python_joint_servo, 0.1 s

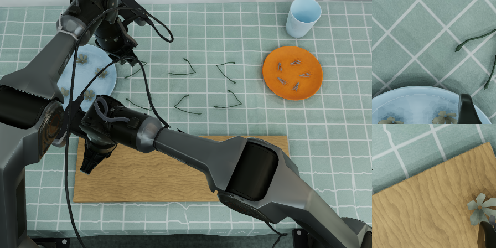R joints 64 135 -113 1 59 -6, 235 170 57, 11 23 -97, 90 -44 0, 5. L joints -18 132 -110 -2 70 27, 447 132 70, 5 -6 -100, -75 -67 0, 23. Camera -2 10 847, 34 -3 -94, -3 -100 2
right.servo_j([1.122, 2.362, -1.972, 0.011, 1.026, -0.107])
right.gripper.move(0.005)
left.servo_j([-0.321, 2.295, -1.914, -0.031, 1.220, 0.474])
left.gripper.move(0.023)

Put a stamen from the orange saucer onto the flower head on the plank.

right.servo_j([1.115, 2.406, -1.986, 0.011, 0.987, -0.104])
right.gripper.move(0.000)
left.gripper.move(0.022)
